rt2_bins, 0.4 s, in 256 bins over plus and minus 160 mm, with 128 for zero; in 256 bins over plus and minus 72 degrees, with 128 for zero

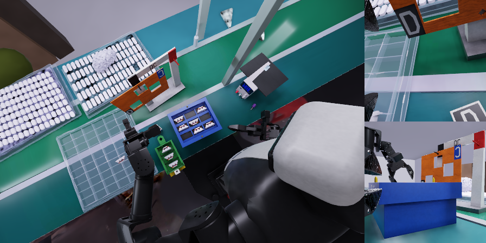R 187 -107 113, 66 75 0, 0 0 -100, 20. L 491 383 103, 58 12 -80, -81 16 -57, 88. Camera 227 192 927, 16 -10 -98, -53 -85 0

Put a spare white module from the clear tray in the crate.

0 128 128 128 128 128 128 199 49 226 99 133 168 143 10
